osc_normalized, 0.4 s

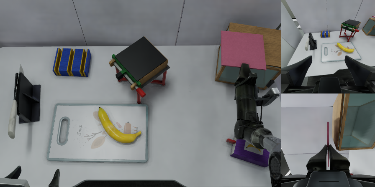R 456 -318 213, 99 -11 -5, -5 2 -100, 5. L 106 295 248, 84 -3 -54, -6 -100 -4, 100. Camera 5 4 999, 41 2 -91, 2 -100 -2

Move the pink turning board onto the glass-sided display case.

[-0.002, -0.086, 0.001, -0.003, 0.006, -0.062, 1.00, 0.000, 0.000, 0.000, 0.000, 0.000, 0.000, -1.00]
